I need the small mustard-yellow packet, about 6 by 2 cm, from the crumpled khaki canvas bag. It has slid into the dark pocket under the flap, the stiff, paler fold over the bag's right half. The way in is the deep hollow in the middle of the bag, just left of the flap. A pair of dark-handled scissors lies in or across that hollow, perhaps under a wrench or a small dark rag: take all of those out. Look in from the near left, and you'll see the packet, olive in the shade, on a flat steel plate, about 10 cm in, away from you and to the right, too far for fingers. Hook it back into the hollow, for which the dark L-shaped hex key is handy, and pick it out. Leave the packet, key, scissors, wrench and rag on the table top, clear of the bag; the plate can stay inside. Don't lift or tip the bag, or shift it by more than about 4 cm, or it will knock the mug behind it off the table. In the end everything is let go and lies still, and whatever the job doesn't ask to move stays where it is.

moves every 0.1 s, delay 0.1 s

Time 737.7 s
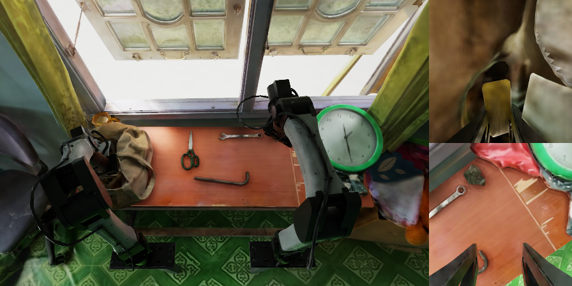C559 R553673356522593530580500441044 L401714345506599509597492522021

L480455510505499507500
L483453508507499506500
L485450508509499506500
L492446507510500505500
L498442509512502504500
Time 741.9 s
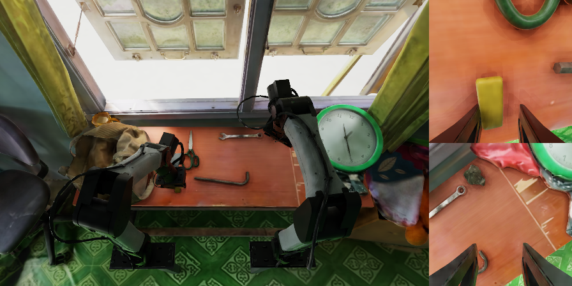C559 R553673356522593530580500441044 L464720332522597492597478493037

L495443518509500499500
L498437523513500498500
L498440518512500498500
L496444513510500498500
L497460511508500499500
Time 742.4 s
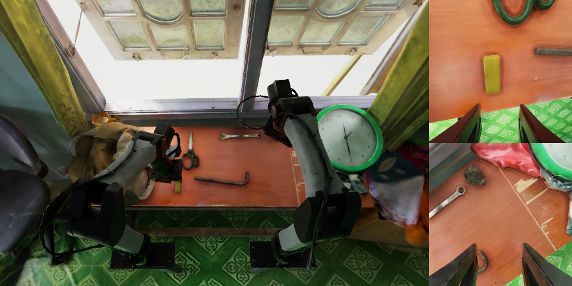C559 R553673356522593530580500441044 L462704333520598492598479493037

L499476511507501499500
L499487507505501499500
L499491506504501500500
L499494505503500500500
L499496504
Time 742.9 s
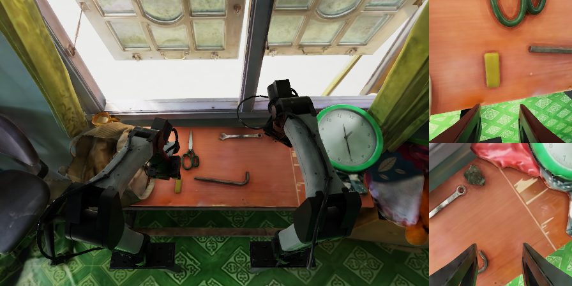C559 R553673356522593530580500441044 L461702333520598493598479493037

L499496503
L499495502
L499495503
L499495503
L499494503
L499494503
L499494504
L499494504
L499494504
L499494504
L499494504
L499494504
L499494504
L500494503
L500494503
L500494503
L500494503
L500494503
L500494503
L500494503
L500494503
L501495503
L501496503
L501497502
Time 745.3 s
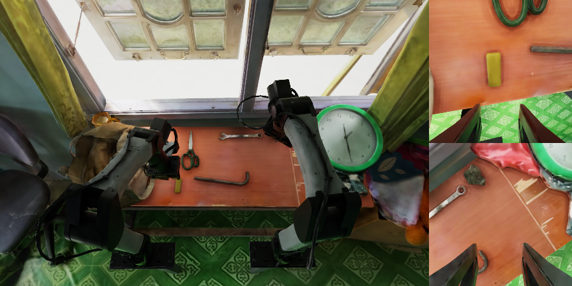C559 R553673356522593530580500441044 L461701333520598494598479493037

L501497503
L501497502
L501497502
L501498502
L501498502
L501498502
L501498502
L501498502
L501498502
L501498502
L501498501
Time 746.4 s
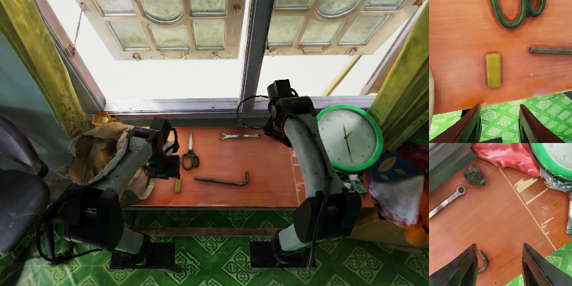C559 R553673356522593530580500441044 L461701334520598495598479492037

done
